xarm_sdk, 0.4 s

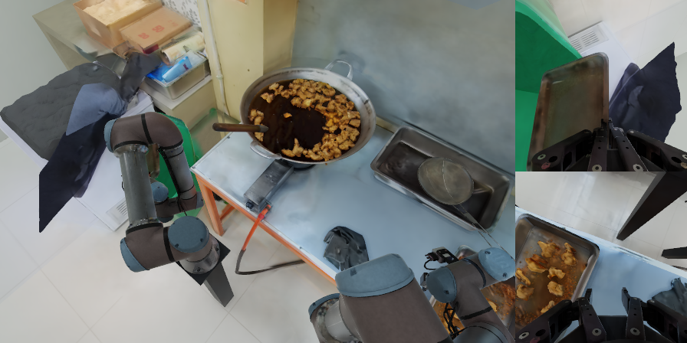R 389 -401 169, 0 -1 -100, -36 93 0, 52. L 84 889 -27, 3 90 -44, -90 22 37, 4. Camera -119 -67 1189, 42 34 -84, 63 -78 0
right.set_servo_cartesian([389.1, -400.5, 169.1, -179.7, -0.3, -158.7])
right.set_gripper_position(503)
left.set_servo_cartesian([84.5, 888.8, -27.1, 139.7, 54.6, -138.2])
left.set_gripper_position(40)

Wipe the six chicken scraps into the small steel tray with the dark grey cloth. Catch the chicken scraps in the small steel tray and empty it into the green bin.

right.set_servo_cartesian([389.2, -400.4, 169.2, -179.7, -0.3, -158.7])
right.set_gripper_position(509)
left.set_servo_cartesian([38.8, 937.8, 43.7, 165.1, 46.7, -117.3])
left.set_gripper_position(2)
